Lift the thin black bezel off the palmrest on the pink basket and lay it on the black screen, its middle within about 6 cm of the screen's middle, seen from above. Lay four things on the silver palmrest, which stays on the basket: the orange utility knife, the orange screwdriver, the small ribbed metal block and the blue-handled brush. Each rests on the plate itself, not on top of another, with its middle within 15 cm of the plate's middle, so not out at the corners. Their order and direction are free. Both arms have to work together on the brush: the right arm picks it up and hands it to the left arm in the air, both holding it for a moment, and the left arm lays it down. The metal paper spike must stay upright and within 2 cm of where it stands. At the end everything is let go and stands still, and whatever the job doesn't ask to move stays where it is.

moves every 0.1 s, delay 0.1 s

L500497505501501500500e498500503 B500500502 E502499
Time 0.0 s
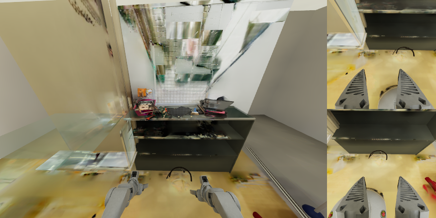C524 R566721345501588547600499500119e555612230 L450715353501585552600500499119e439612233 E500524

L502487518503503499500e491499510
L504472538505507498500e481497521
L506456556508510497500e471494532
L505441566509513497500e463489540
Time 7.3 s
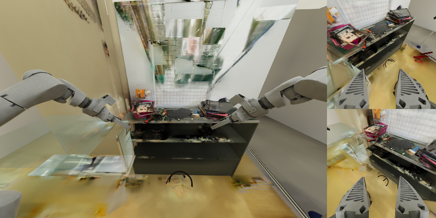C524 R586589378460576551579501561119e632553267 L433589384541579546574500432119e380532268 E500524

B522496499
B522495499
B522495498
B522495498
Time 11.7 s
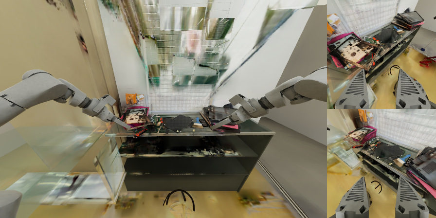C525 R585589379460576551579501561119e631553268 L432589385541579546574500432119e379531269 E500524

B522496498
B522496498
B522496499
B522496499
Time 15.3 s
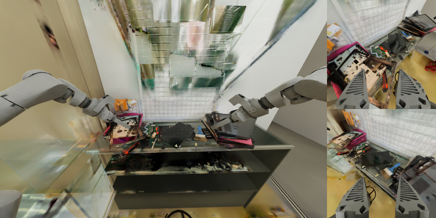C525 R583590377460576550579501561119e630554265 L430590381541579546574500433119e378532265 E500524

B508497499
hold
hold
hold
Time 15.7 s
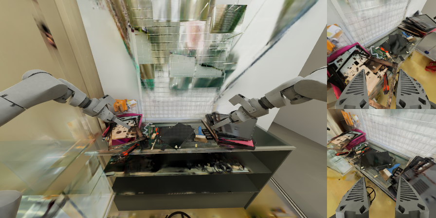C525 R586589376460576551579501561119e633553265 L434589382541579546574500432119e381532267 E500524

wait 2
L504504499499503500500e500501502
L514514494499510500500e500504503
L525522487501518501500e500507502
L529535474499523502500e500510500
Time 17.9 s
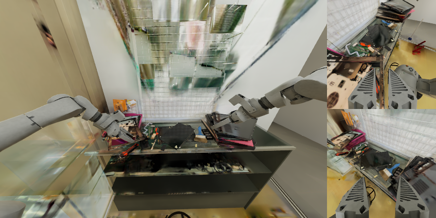C525 R589589379460576550579501561119e636553269 L449612372550582526546500411044e385538269 E500524

L501510500e500512500
L500514498
L499513499
L499508502
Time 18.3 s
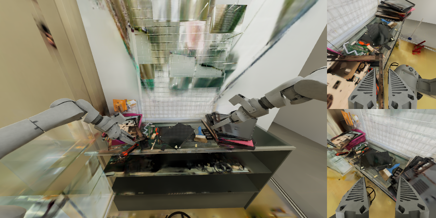C525 R589589379460576550579501561119e636553269 L450616371551582526546500411044e385541269 E500524

L499507502
L498506501
L498504501
L499502502500499500460
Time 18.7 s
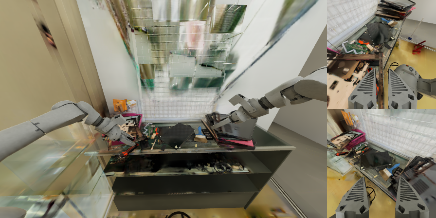C525 R589589379460576550579501561119e636553269 L450618371551582526545500411044e385542269 E500524

L499500502500499500460e500506500
L499500502500499500474
L500503499499499500484
L499501500500500500484
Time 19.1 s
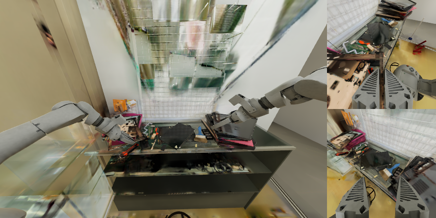C525 R589589379460576550579501561119e636553269 L450618372551582526546500411017e385543269 E500524

L499500500500500500484
L499494500
L500488500
L499484502
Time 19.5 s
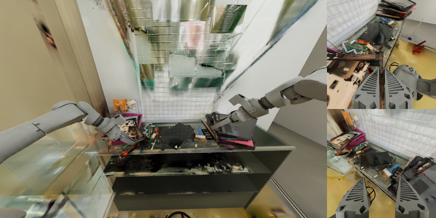C525 R589589379460576550579501561119e636553269 L450616372551582526546499411017e385543269 E500524

L500483502
L500483501
L500484501
L500490501
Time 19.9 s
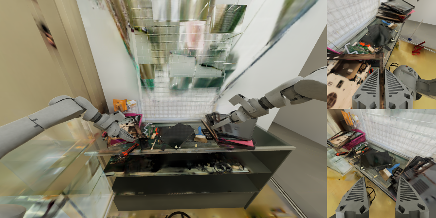C525 R589589379460576550579501561119e636553269 L450610372551582526546499411017e385541270 E500524

L500495501
hold
hold
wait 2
L506492500500500499490e500499501
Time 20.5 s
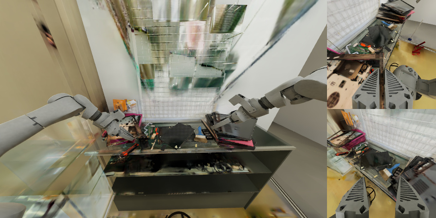C525 R589589379460576550579501561119e636553269 L450609372551582526546499411017e385540271 E500524

L522474501500501497490e502498508
L542454499500502494490e504495517
L553439496500504493490e505491522
L548440493501504494490e506488522
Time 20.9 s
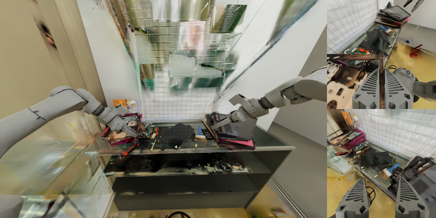C525 R589589379460576550579501561119e636553269 L462597371556580523544495411017e386539275 E500524

L534454495501504496490e505490515
L516478497e503495508
L505491500
L501498501
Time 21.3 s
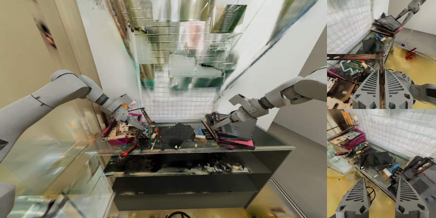C525 R589589379460576550579501561119e636553269 L470585369559578522541494409017e387536280 E500524

hold
hold
L504501502e501502502
L514507505500502499490e504504509
L528514509500505498490e508507519
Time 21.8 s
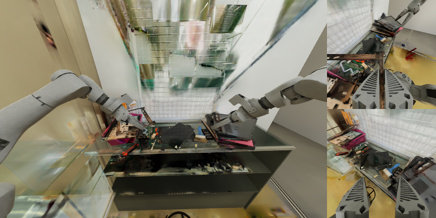C525 R589589379460576550579501561119e636553269 L472587370559578521540494409017e389537282 E500524

L544518512500508496490e513508528
L558521512500510496490e519508535
L569524510500512496490e525507541
L576525506501513497490e531504543
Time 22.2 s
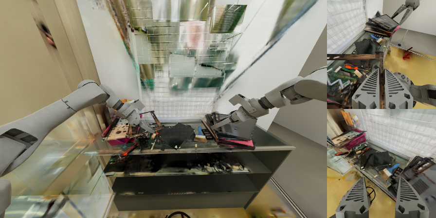C525 R589589379460576550579501561119e636553269 L492599373564576512529491405017e396540294 E500524

L579528502502514498490e536501543
L577529499503514500490e540497542
L572529496503513502490e543493538
L563528494504512503490e542490533
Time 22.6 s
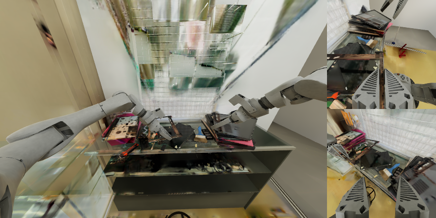C525 R589589379460576550579501561119e636553269 L520614372563578502512493401017e409540309 E500524

L553526493505511503490e539489527
L541522495505509503490e534490520
L529515497504507503490e527492514
L518507498502504501490e517494509
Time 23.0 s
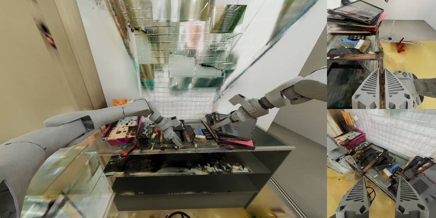C525 R589589379460576550579501561119e636553269 L535626370558581499499499400017e422537318 E500524

L509501500e507497504
L504499501
L503499500
L503499500
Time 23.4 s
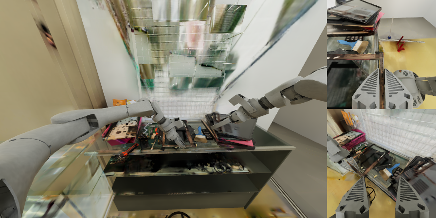C525 R589589379460576550579501561119e636553269 L537626370558582499498500400017e425536320 E500524

L502499500
L502499500
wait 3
L500503505
L500506510
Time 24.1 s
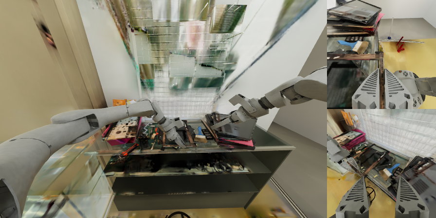C525 R589589379460576550579501561119e636553269 L538626371559581498498500400017e425536320 E500524

L500508512
L500509513
L500511511
L500512510
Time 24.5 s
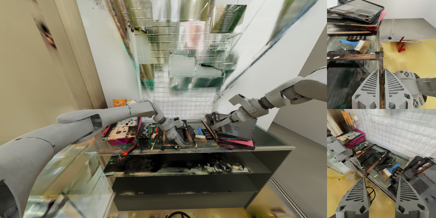C525 R589589379460576550579501561119e636553269 L538629376559581499498500400017e428537321 E500524

L499514507
L499515505
L499517501
L499516499
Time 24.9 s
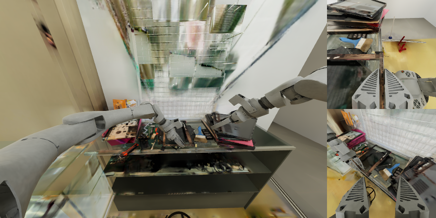C525 R589589379460576550579501561119e636553269 L538634378559581498498499400017e431539322 E500524

L499512500
L499508501
L499508501
L498507501
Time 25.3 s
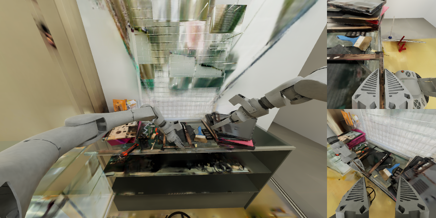C525 R589589379460576550579501561119e636553269 L538637377559581498498499400017e431540322 E500524

L498505501
L499503501501500501526
L499503501501500501526
L498503500500501501523
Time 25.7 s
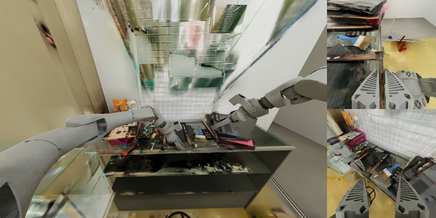C525 R589589379460576550579501561119e636553269 L538638378559581499498500400037e431541322 E500524

L498503499500500501505
hold
hold
hold
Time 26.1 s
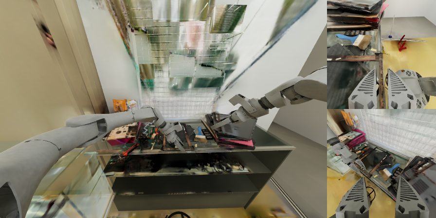C525 R589589379460576550579501561119e636553269 L538638377558581499498500400041e431541322 E500524

L500495500
L500490500
L500486500
L501485499
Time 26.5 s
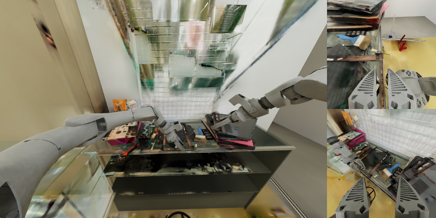C525 R589589379460576550579501561119e636553269 L538636378558582499498500400041e431540322 E500524

L501485499
L501485499
L501485499
L501485498
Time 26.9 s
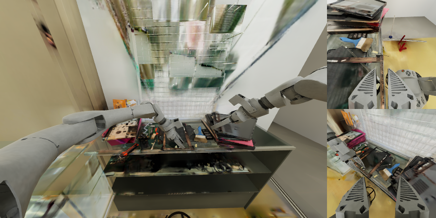C525 R589589379460576550579501561119e636553269 L537631378558582499498500400041e430537322 E500524

L501490498
L501495498
L502498498
L502498498
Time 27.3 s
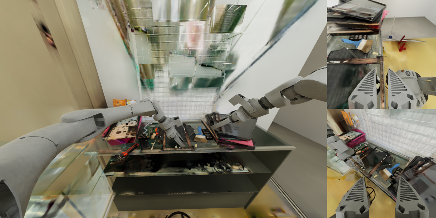C525 R589589379460576550579501561119e636553269 L538629378558582499498500400041e430536322 E500524

L501498498
L501498498
L501499498
hold
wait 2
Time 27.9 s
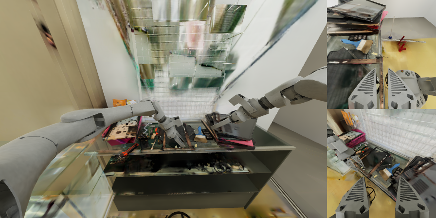C525 R589589379460576550579501561119e636553269 L538629377558582499498500400041e430536322 E500524

hold
L502500501e501500501
L506499502500499498500e502499501
L512497504500498497500e504498501
L517495508501497496500e505496502
L522493510501495494500e507495502
L525491513502493493500e507494503
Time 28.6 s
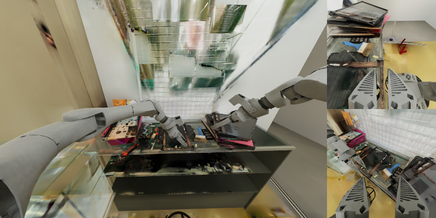C525 R589589379460576550579501561119e636553269 L544627379563578501503499400041e432534322 E500524

L526490518502492493500e509493503
L527488522502490492500e511492503
L526487527502487492500e511491503
L521486532501484493500e512490503
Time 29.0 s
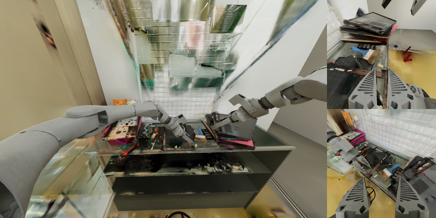C525 R589589379460576550579501561119e636553269 L554623387569571512518499402041e435532323 E500524

L515487537501482493500e513489503
L508489543501480494500e513489503
L499490548501478496500e513489502
L489494550500476497500e513489502
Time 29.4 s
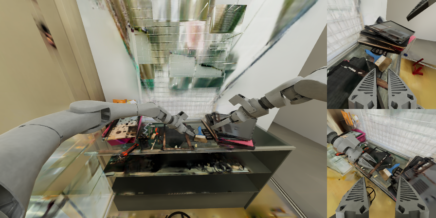C525 R589589379460576550579501561119e636553269 L557620402568566532545496411041e440527324 E500524

L478498551500474499500e513488501
L468499552500472500500e513488501
L458501548499472502500e513488501
L448504544498471504500e512489500
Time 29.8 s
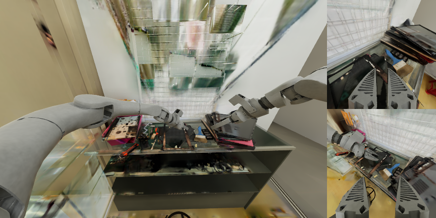C525 R589589379460576550579501561119e636553269 L544623421551568553576494435041e445523325 E500524

L441505538498471505500e511489500
L437507530498473506500e511490500
L434505523498474506500e510490499
L434503516498475507500e509491499
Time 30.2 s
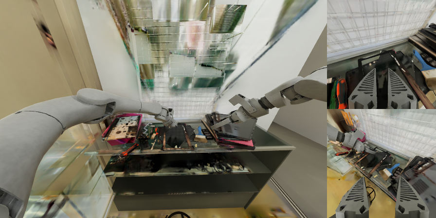C525 R589589379460576550579501561119e636553269 L518628431521574564595498470041e448519325 E500524

L438501510498477507500e508492499
L444501504497480506500e508493499
L451500501498483506500e507494499
L459498500499486505500e505496499
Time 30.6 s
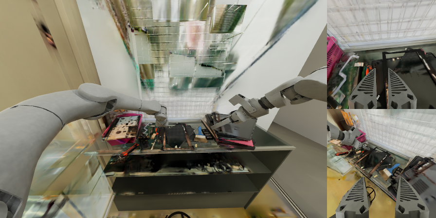C525 R589589379460576550579501561119e636553269 L494630432495578562600507499041e451517324 E500524

L471498499499489504500e504497500
L482497500499493502500e503498500
L493498502e501499500
L496499503
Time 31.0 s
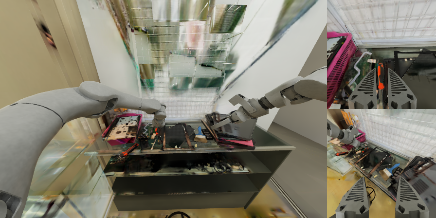C525 R589589379460576550579501561119e636553269 L487629431487579560599510509041e452516324 E500524

L498500501
hold
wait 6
L499505500501501500500
L498511500
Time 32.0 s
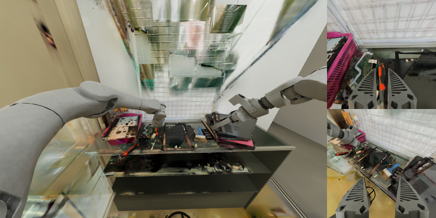C525 R589589379460576550579501561119e636553269 L486629431487579560599510509041e452516324 E500524

L497515499
L498515500500501500500e507503501
L498515501e509503501
L501511502
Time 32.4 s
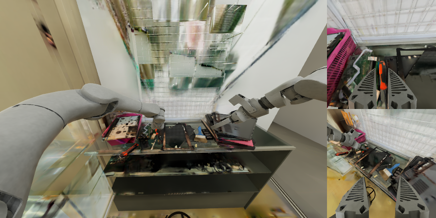C525 R589589379460576550579501561119e636553269 L485636431487579560599511507041e453518325 E500524

L501508502
L499508500
L499505501
L499503501
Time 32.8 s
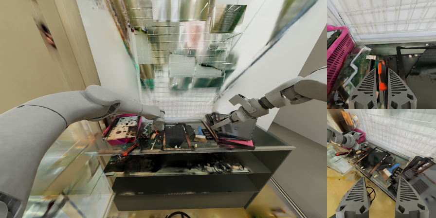C525 R589589379460576550579501561119e636553269 L485639431487579560599511507041e455520325 E500524

L499501502500500500460e506497500
L500500502500500500460e506497499
L502499500500500499474
L501500500500500499474
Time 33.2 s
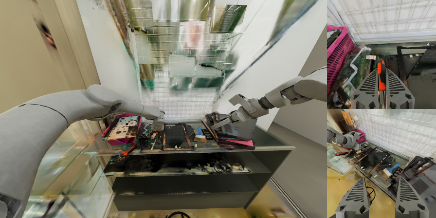C525 R589589379460576550579501561119e636553269 L485639431487578561599511507026e456519325 E500524

L500500500500500499474
L500494500
L500489500
L500486500
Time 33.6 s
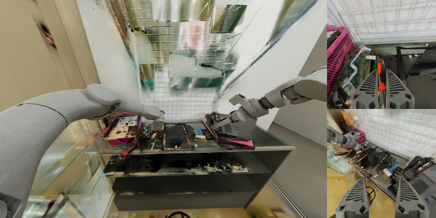C525 R589589379460576550579501561119e636553269 L485637431488578561599510507026e455518324 E500524

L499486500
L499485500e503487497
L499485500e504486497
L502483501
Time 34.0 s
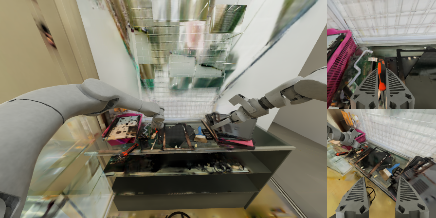C525 R589589379460576550579501561119e636553269 L485632431487578561599510508025e455514324 E500524

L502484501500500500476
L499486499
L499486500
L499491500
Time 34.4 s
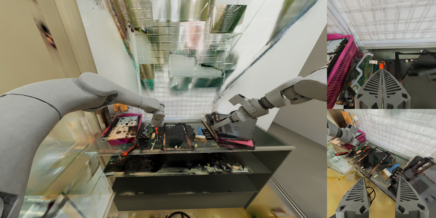C525 R589589379460576550579501561119e636553269 L485626431487578561599510508000e455510323 E500524

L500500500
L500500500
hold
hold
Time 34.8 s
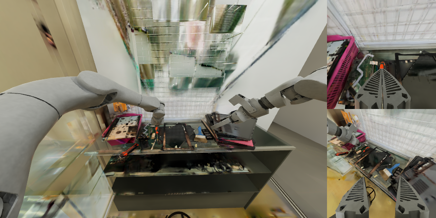C525 R589589379460576550579501561119e636553269 L485625431487578561599510508000e455509322 E500524

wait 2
L500500500500500500540
L500500500500500500540
L500500500500500500531
L500500500500500500509
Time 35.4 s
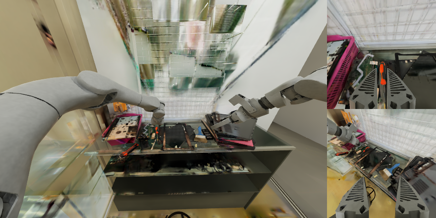C525 R589589379460576550579501561119e636553269 L485625431487578561599510508039e455509322 E500524

hold
hold
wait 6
L500505504500500501500
L501509508500501502500
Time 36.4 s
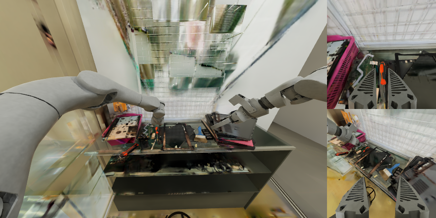C525 R589589379460576550579501561119e636553269 L485625432487578561599510508041e456510323 E500524

L502513508500501503500
L502513507500502503500
L501510506500502503500
L500509505
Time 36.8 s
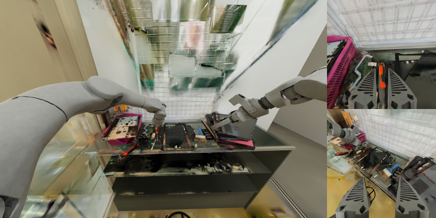C525 R589589379460576550579501561119e636553269 L486629435485578561599513507041e460514323 E500524

L500509504
L499510504500501502500
L499507503
L500507502
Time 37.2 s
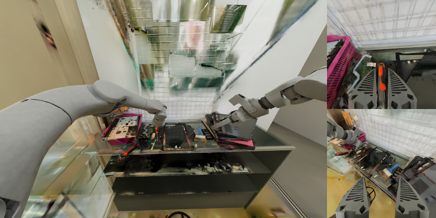C525 R589589379460576550579501561119e636553269 L486632436484578561599515506041e462517324 E500524

L499507502
L498508502
L498507502
L498506502
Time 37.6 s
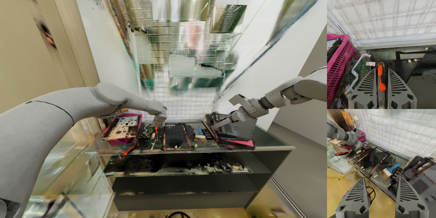C525 R589589379460576550579501561119e636553269 L486634436484578560599515506041e463518324 E500524

L499505502
L499505503
L499504503
L498504503
